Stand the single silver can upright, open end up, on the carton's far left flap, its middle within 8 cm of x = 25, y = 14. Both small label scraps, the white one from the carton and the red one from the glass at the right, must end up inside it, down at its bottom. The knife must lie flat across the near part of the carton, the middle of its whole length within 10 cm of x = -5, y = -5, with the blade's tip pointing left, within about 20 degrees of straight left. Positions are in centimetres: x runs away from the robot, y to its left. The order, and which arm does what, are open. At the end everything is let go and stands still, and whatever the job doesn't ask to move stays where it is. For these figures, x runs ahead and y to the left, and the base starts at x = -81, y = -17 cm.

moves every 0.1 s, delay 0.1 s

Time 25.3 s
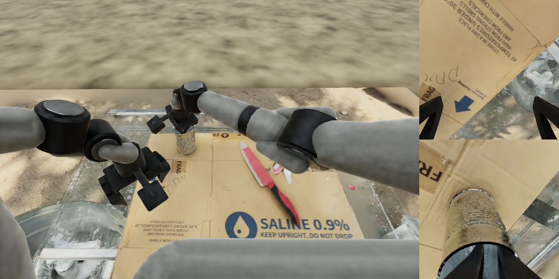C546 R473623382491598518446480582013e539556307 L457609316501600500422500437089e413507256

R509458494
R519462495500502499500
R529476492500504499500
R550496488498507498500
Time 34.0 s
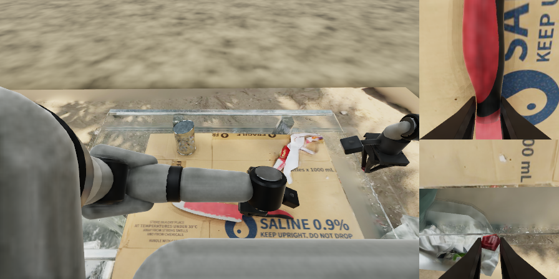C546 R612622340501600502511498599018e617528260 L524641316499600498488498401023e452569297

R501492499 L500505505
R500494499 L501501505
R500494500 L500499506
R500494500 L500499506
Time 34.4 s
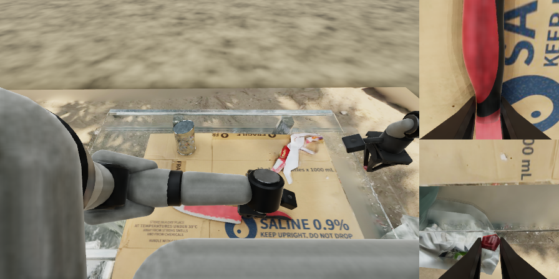C546 R612621339501600501511499599018e617527260 L524643316500600498488498401023e452571297

R501494500 L500499506
R501496500 L500499506
R501498500 L500499506
L500499504
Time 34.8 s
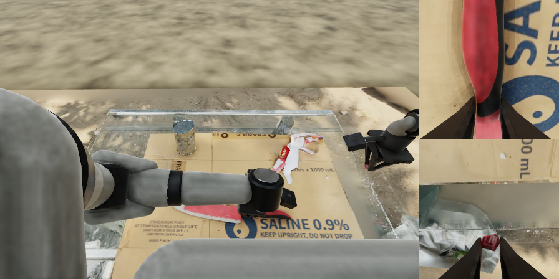C546 R612620339501600501511499599018e617526260 L524643317500600499489499401023e452571297

L500499502
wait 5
L500500500500500500525
L500500500500500500525
L500500500500500500522
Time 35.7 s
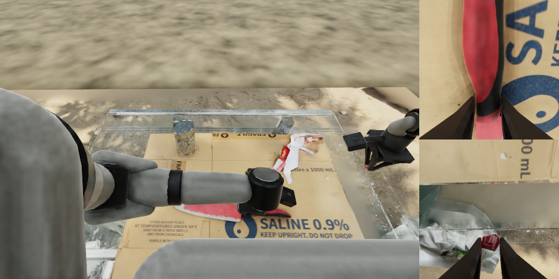C546 R612620339501600501511499599018e617526260 L524642318500600499489500401043e452571297

L500500500500500500505
hold
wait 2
R493499502501499500490
R486499503
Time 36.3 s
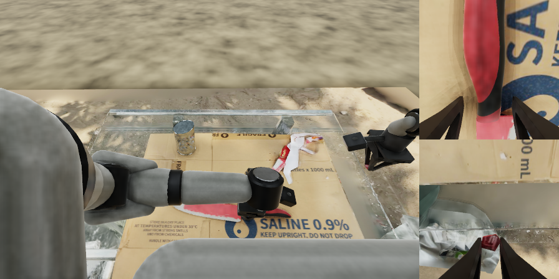C546 R612620339501600501511499599018e617526260 L524642318500600500489500401047e452570297

R469497509502495500490 L500494500500502500500
R457496513503493501490 L500487500500504500500
R440495517504491502490 L499470500500511500500
R437495518504491501490 L496459497499516501500
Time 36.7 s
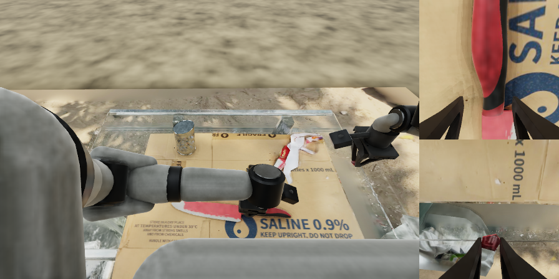C546 R598618343501600504504496600018e616529263 L525636318502600500482501402048e449565298

R434494519504490501490 L479457499500517501506
R433494519504490502490 L463461499500517501506
R433493519505490502490 L443474496499514503511
R433493519505490501490 L436481496499513503508
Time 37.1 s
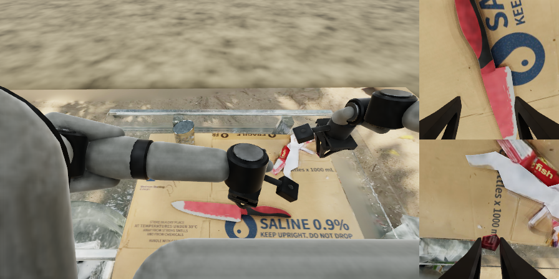C546 R574616351499600509492491599018e612537271 L514621317502600501458502409056e435549295

R432492519505490502490 L433484496499512502512
R432491520505490502490 L434483498500511501508
R435492520504491501490e473526531 L434483497500511502512
R436493519504491501490e469524531 L435482496500511502508
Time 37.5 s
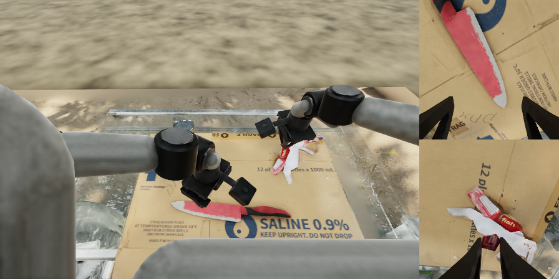C546 R548613358497599514479486597018e604546282 L490614316502600500440501420071e417531278

R433493518504491502490 L435481497500511501512e485445445
R434493517504491501490 L435481497500511501508e494450448
R434491519505490501490 L440483498500509502510
R433492519505490502490 L448485497500508501507
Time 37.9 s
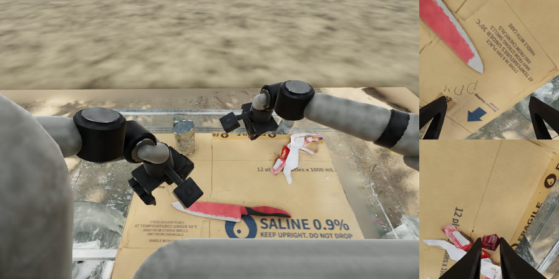C546 R524611365494598519468481593018e590552294 L466608315501600499427500432084e411514260

R433495518505490502490 L465489498500506500506
R432496516504490501490 L477491500501503500500
R432497516504490501490 L490496500
R431497516505490501490 L497497501
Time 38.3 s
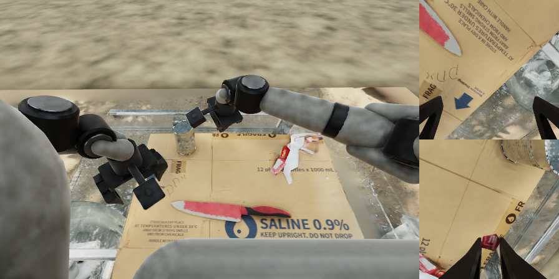C546 R500610373491597522457476587018e572555303 L456605315501600500423501437089e411508252

R436499514505491502490 L499498501
R440499513505492502490 L499498501
R457499510503494502490 L499498501
R471497506502496502490 L499498501
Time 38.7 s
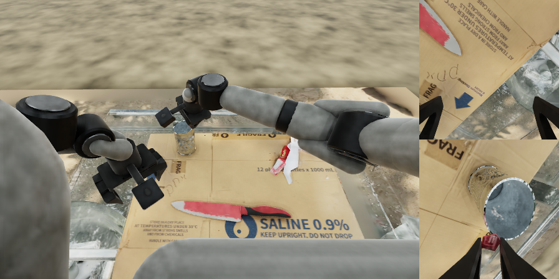C546 R479612378488596524448473581018e556555307 L456605315501600500423501437089e411508251

R486497505502499501490
R495499503
R498499503
R497499502
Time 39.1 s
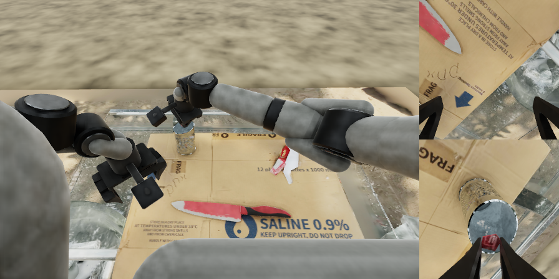C546 R477611379488596525447473580018e552555308 L456604315501600500423501437089e411508251

R497499502
R497499502
R497499501
hold
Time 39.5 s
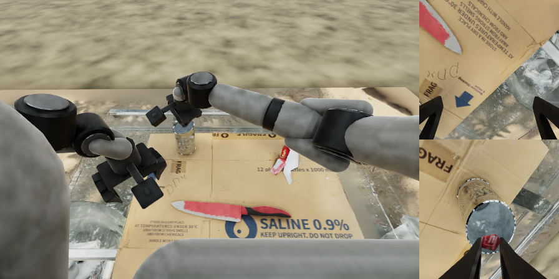C546 R476611379487596526447472580018e551555308 L456604315501600500423501437089e411508251

hold
hold
R498507504
R496515507
R494525508
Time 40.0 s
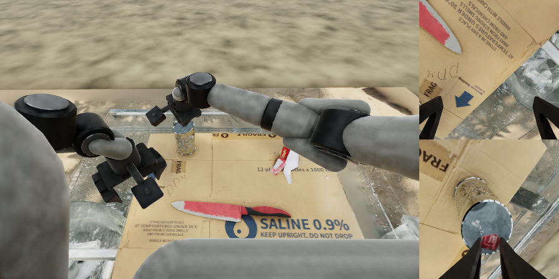C546 R476613382488596527447471580018e549556308 L456604315501600500423501437089e411508251

R492532506
R493526503
R494516501
R495506500500499501514
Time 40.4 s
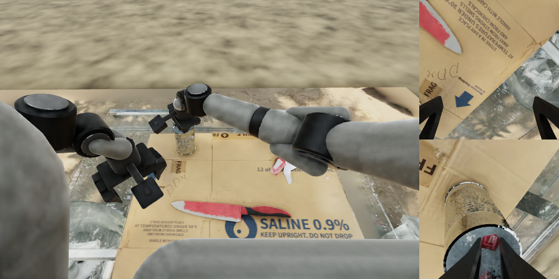C546 R474623384488596526447471580018e543557307 L456604315501600500423501437089e411508251

R497502499500499501506
R499501499
hold
hold
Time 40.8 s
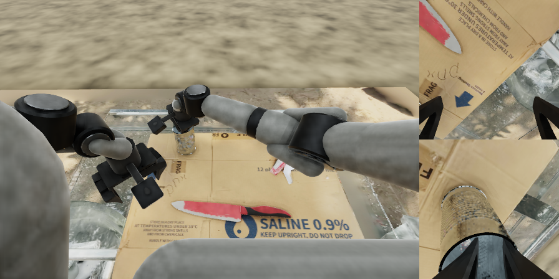C546 R474623384487596527447471579024e542557307 L456604315501600500423501437089e411508251

hold
hold
hold
hold
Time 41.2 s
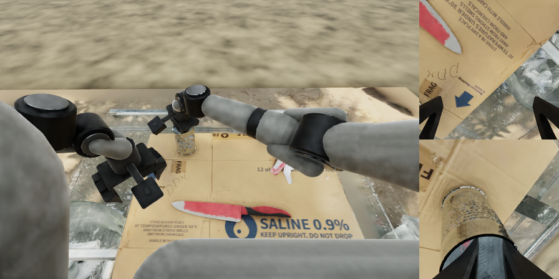C546 R473623384487596526447471579024e543557307 L456604315501600500423501437089e411508251

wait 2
R501495498
R501489497
R504476493
R509467489
R512465495500503498507
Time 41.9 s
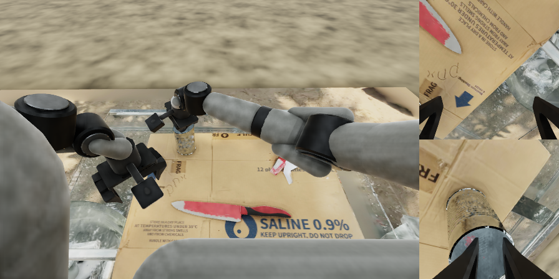C546 R473615381485595526447470579024e546557307 L456604315501600500423501437089e411508251

R515471499499506498507
R521476502495515497532
R527475507493522497529
R525472509494523498540
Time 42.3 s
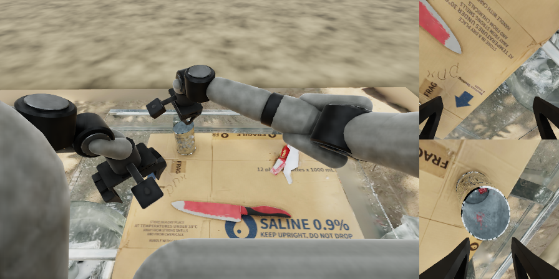C546 R481605382493597523463476590056e550552309 L456604315501600500423501437089e411508251

R522473509494521498526
R513482505495514498522
R508487503497509499510e494478503
R503493500499504499506e497483502
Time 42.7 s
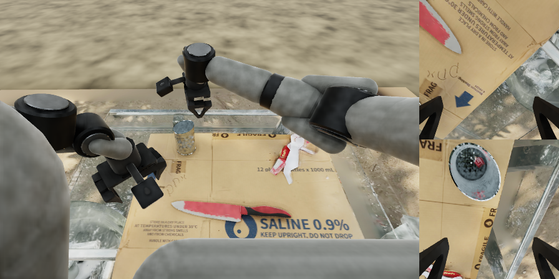C546 R488598384498599517484483597089e548546310 L456604315501600500423501437089e411508251

R501494502
R501498501
hold
hold
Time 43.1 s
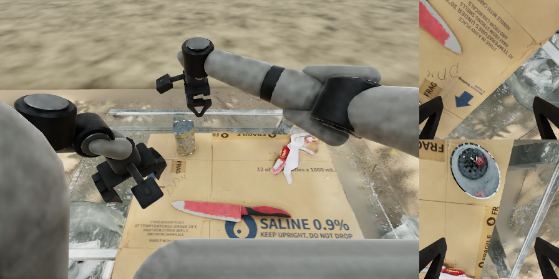C546 R488597384499598517484483597089e548543310 L456604315501600500423501437089e411508251

hold
hold
hold
hold
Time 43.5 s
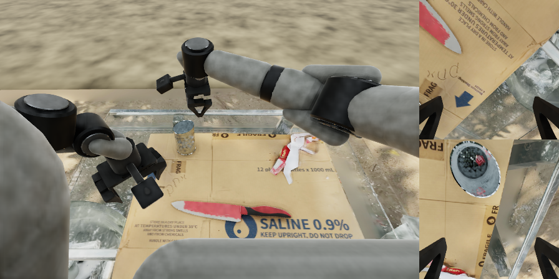C546 R488597384500598518485482597089e548543310 L456604315501600500423501437089e411508251

hold
hold
hold
hold
